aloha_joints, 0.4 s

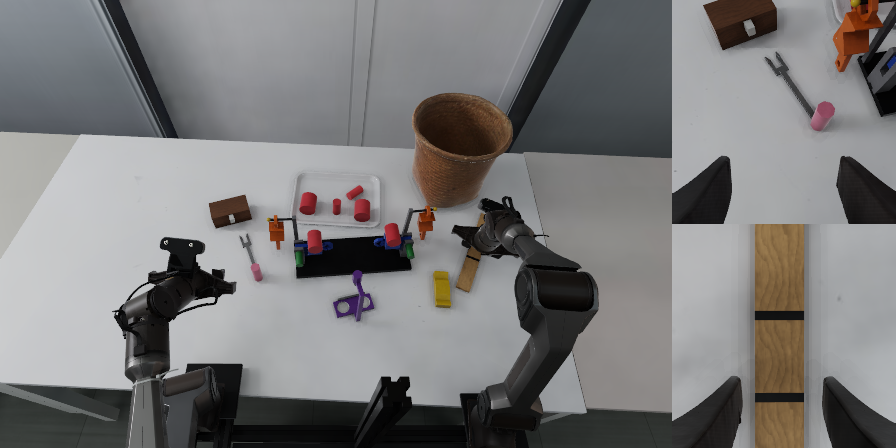R joints 2 107 -65 -10 34 28, 407 -334 53, 31 -13 -94, -38 -92 1, 48. L joints 18 42 -33 -24 47 30, 217 301 196, 67 -6 -74, -8 -100 0, 61. Camera -141 24 937, 56 2 -83, 6 -100 2
[0.312, 0.732, -0.568, -0.418, 0.829, 0.531, 0.61, 0.036, 1.869, -1.132, -0.167, 0.601, 0.487, 0.48]

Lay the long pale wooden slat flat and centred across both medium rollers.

[0.309, 0.744, -0.568, -0.414, 0.827, 0.527, 0.62, 0.036, 1.886, -1.128, -0.172, 0.571, 0.496, 0.48]
